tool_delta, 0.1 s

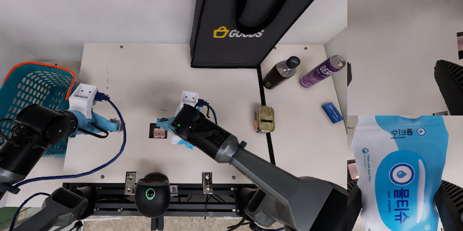R 42 588 124, 3 98 17, 99 0 -17, 76. L -228 554 139, 4 96 27, 98 0 -18, 96. Camera 835, 0 96 28, 100 0 0

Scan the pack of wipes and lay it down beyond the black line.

R503509495500501502459 L500500500500500500501
